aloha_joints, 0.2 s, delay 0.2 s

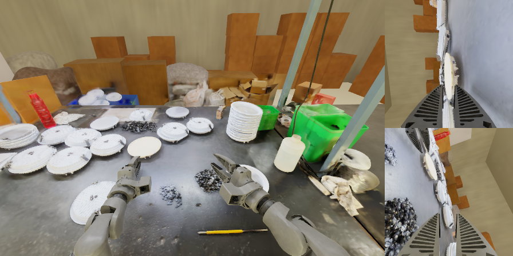R joints -101 -33 -13 -126 -53 -2 2, 356 -69 123, 88 46 -11, 23 -21 95, 37. L joints 94 32 15 -114 64 29 -2, 431 291 51, 98 7 -21, -21 -1 -98, 26. Base. Camera -119 25 586, 84 0 -54, 0 -100 -1
[1.638, 0.559, 0.261, -1.997, 1.118, 0.498, -0.042, 0.22, -1.769, -0.579, -0.226, -2.208, -0.928, -0.027, 0.042, 0.31, 0.000, 0.000, 0.000]

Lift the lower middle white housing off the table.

[1.612, 0.549, 0.271, -1.954, 1.113, 0.485, -0.025, 0.22, -1.737, -0.589, -0.243, -2.195, -0.958, -0.024, 0.052, 0.27, 0.000, 0.000, 0.000]
